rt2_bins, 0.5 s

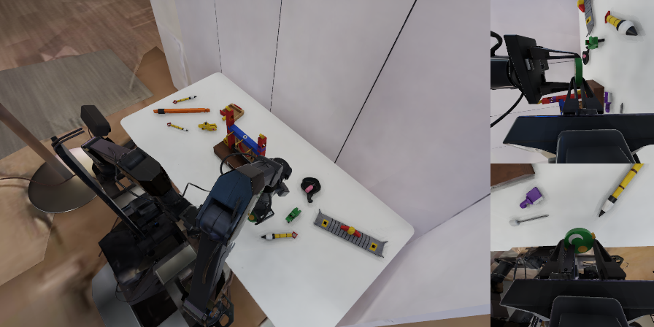R 275 -226 120, -9 10 -99, -16 -98 -8, 52. L 263 -208 113, 92 -38 -11, -8 10 -99, 10. Camera 30 -471 900, 37 43 -82, 76 -65 0

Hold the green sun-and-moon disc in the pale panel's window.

0 128 128 128 129 129 128 88 128 128 127 127 127 128 255
